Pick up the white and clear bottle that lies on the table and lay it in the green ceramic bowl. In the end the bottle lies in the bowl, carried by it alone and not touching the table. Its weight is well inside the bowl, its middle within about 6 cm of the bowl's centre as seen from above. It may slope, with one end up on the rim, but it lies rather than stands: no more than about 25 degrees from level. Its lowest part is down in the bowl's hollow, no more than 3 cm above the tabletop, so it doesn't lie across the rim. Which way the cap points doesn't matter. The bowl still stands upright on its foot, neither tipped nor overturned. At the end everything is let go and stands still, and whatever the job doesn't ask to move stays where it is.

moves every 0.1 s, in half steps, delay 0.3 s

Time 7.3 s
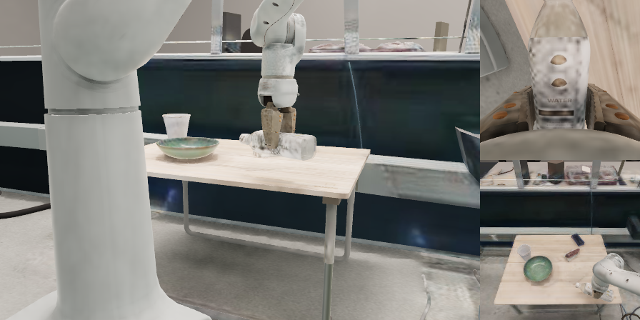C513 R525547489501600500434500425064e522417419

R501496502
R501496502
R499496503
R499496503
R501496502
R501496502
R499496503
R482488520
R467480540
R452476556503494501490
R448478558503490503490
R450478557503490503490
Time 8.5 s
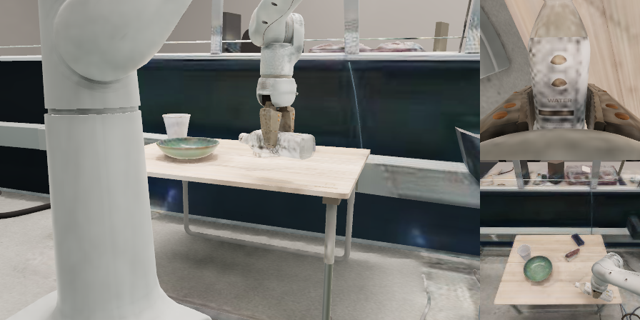C513 R523547491501600500433500426064e522416420

R450480557502490504490
R448482558502488504490
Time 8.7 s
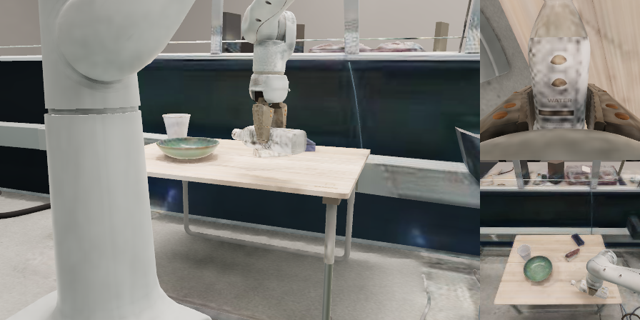C513 R518545496500600500435500424064e522416423

R446484559502486504490
R446488557502486504490
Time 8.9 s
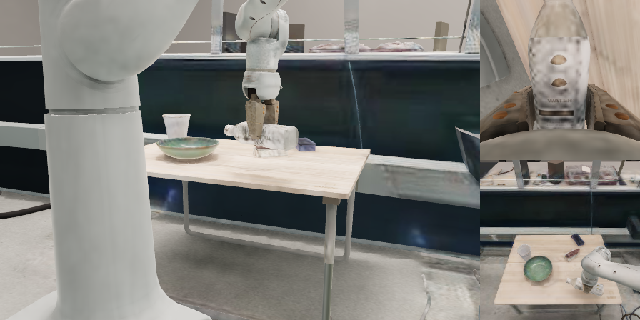C513 R513543501499600501437500422064e521416427

R444490558502486506490
R445490555502484506490
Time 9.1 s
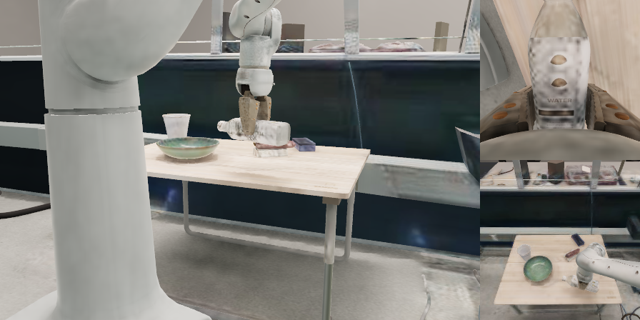C513 R509541507498600502441500420064e521417431

R445490555502484506490
R446490557502484506490
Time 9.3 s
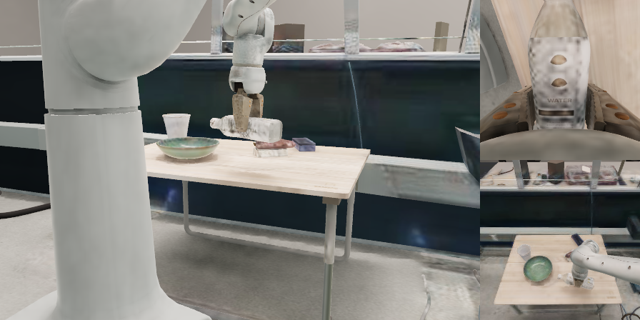C513 R504540512497600502444500417064e521418436

R445492555502484506490
R445494555502484506490
